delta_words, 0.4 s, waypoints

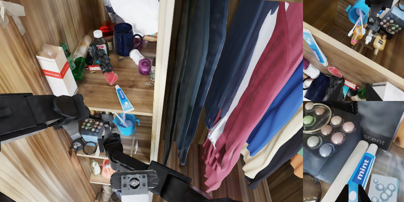R -196 920 567, -35 60 72, 92 10 37, 10. L -191 514 404, 20 77 60, -89 40 -22, 25. Camera 983, 2 75 66, 100 -3 0

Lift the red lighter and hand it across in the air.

R left 2 down 13 away 14 cw 1 open 1 L tipaway 0 open 2
